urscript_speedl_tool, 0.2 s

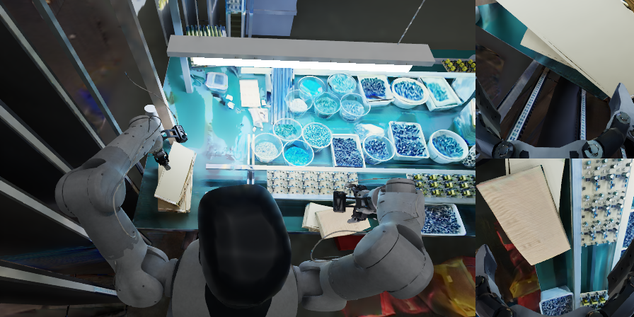R 422 974 365, -24 93 27, 11 -25 96, 126. L -286 973 567, 0 97 24, 47 21 -86, 126. Camera 1198, 1 87 50, 100 -2 0

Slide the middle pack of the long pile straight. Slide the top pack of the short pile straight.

speedl(in_tool([0.000, 0.000, 0.000, 0.00, 0.00, 0.00]), a=5) # right
rq_move(0) # right
speedl(in_tool([0.003, -0.002, -0.004, 0.00, 0.00, 0.00]), a=5) # left
rq_move(0) # left
